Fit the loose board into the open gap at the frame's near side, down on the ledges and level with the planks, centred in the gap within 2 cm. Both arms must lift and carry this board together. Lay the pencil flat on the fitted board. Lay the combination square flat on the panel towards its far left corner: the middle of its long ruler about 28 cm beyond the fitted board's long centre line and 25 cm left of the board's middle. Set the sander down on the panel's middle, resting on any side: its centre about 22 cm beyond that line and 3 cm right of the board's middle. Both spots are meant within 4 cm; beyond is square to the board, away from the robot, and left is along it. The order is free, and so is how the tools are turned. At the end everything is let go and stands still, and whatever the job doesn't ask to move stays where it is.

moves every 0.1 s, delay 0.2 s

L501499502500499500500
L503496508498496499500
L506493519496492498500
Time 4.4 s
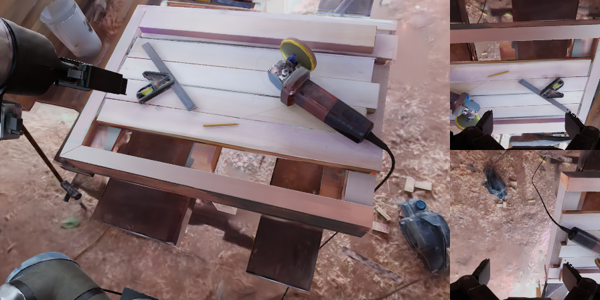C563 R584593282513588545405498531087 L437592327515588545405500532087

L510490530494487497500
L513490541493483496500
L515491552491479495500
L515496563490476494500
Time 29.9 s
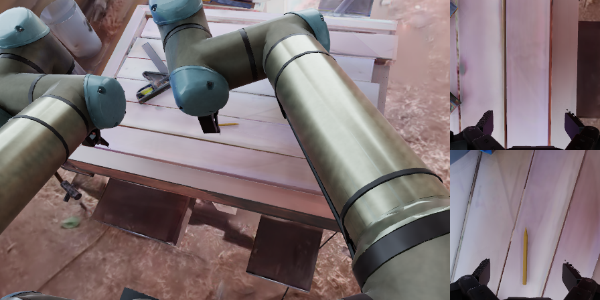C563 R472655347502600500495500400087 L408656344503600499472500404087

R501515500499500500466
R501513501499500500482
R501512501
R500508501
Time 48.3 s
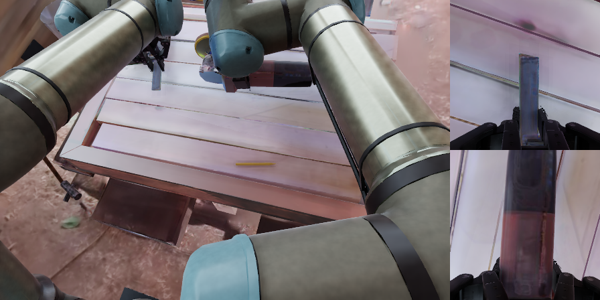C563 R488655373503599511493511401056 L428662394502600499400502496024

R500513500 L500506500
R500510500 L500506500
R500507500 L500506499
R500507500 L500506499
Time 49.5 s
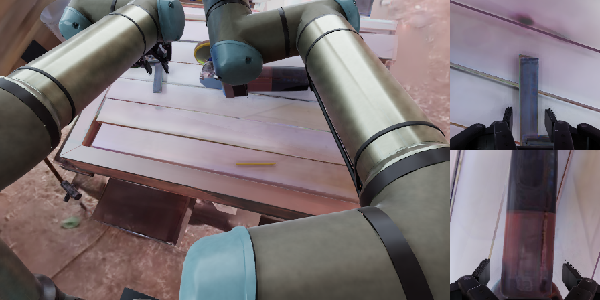C563 R488659374502599513494513401087 L427665394502600499400502497044

R500504498 L501503499
R500504498 L501503499
R500505498 L501503499
R500505498 L501503499
R500505498 L500502499
R500499498 L500495500500500500540
R500493498 L500489500500500500540
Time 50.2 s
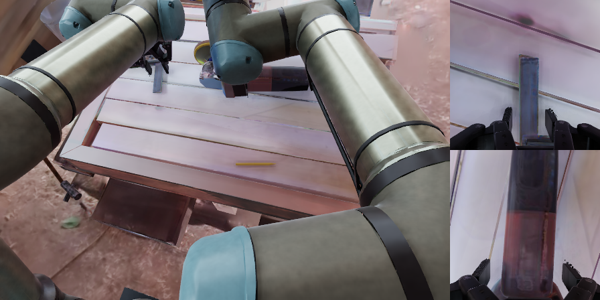C563 R488659374502599513494513401087 L427665394502600499400502497044

R500487498 L500483500500500500540
R500485499 L500481500500500500531
R500485499 L500481500501500500519
R500485499 L500481501501500500506
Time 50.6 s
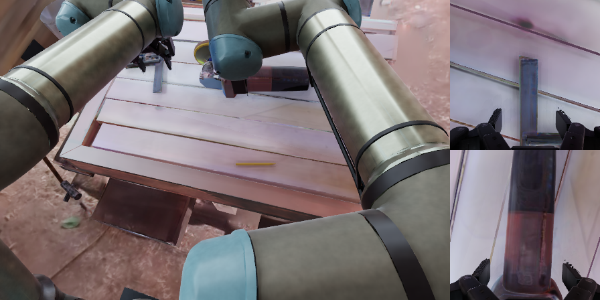C563 R488655373503599512494512401087 L427661394502600499400502497081

R500485499 L500481501
R500486499 L500482501
R500486499 L500482500
R500486499 L500482500
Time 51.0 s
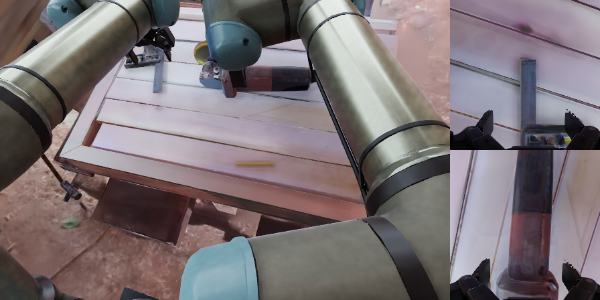C563 R488648373503599512494512401087 L427654394502600499400502497087

R500485499 L500481500
R500485499 L500482500
R500489499 L500485501
R500492499 L500488501
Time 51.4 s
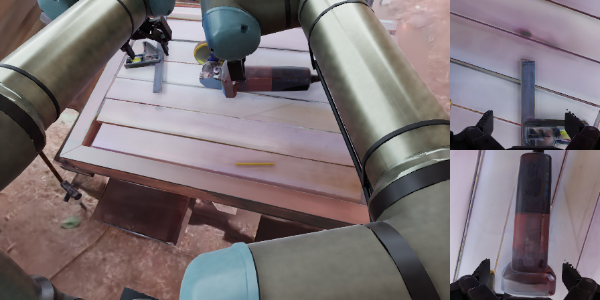C563 R488642373503599512494512401087 L427649394502600499400502497087

R500498499 L500493501
L500496500
R500502499 L500498500
R500502499 L500498500
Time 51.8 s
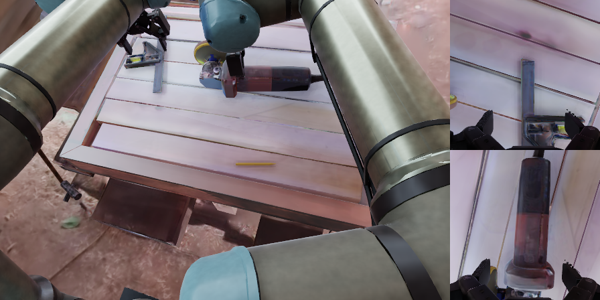C563 R488641373502599512494512401087 L427647394502600499400502497087

R500502499 L500498500
R500502499 L500498500
hold
hold
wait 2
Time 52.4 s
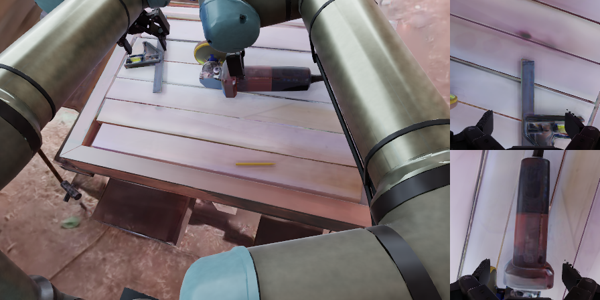C563 R488641373502599512494512401087 L427647394502600499400502497087

hold
hold
hold
hold
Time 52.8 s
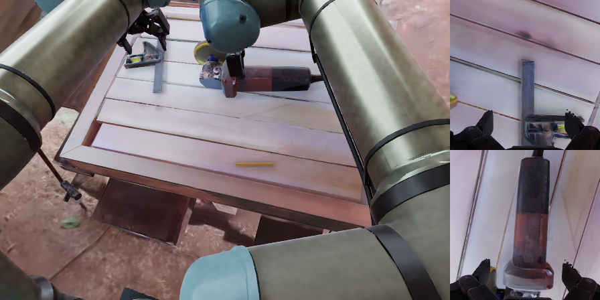C563 R488641373502599512494512401087 L427647394502600499400502497087

hold
hold
hold
hold
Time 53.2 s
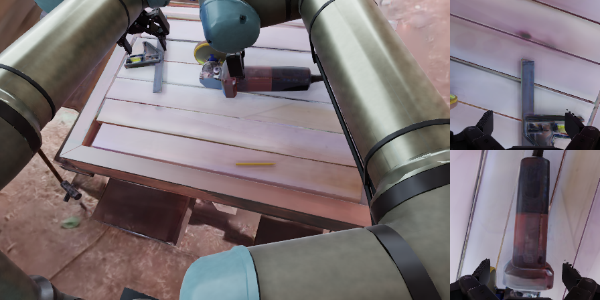C563 R488641373502599512494512401087 L427646394502600500400502497087

hold
hold
hold
hold
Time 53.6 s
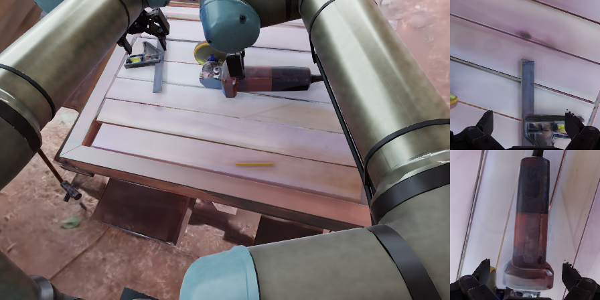C563 R488641373502599512494512401087 L427646394502600500400502497087

done
